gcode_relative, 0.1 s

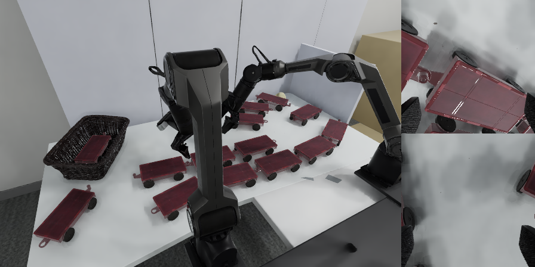R 400 66 98, 14 44 -89, 95 -31 0, 94. L 323 213 95, 2 -29 -96, 51 -82 26, 93. Camera -229 435 569, 74 -33 -58, -41 -91 0

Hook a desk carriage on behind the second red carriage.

T1 G91 G1 X5.1 Y-10.4 Z0.3 A-0.5 B0.2 C-1.0 S94.2
T2 G91 G1 X0.3 Y-9.5 Z0.2 A-0.1 B-1.4 C-3.7 S94.2
